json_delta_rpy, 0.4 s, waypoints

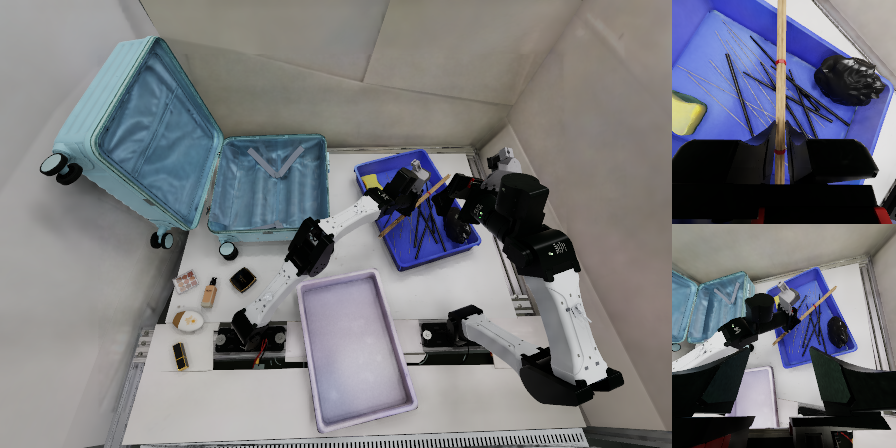R 246 -235 367, 90 17 -41, 5 -95 -29, 95. L 413 -218 96, 47 -65 -59, -74 -66 14, 14. Camera -167 58 946, 52 -1 -86, -2 -100 0

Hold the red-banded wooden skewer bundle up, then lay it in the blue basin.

{"right": {"position": {"x": 2.0, "y": 0.2, "z": -1.9}, "rotation": {"roll": -0.2, "pitch": 0.5, "yaw": 0.0}}, "left": {"position": {"x": -34.3, "y": 100.9, "z": 101.2}, "rotation": {"roll": 2.5, "pitch": 1.9, "yaw": 9.3}, "grip": 0.00}}
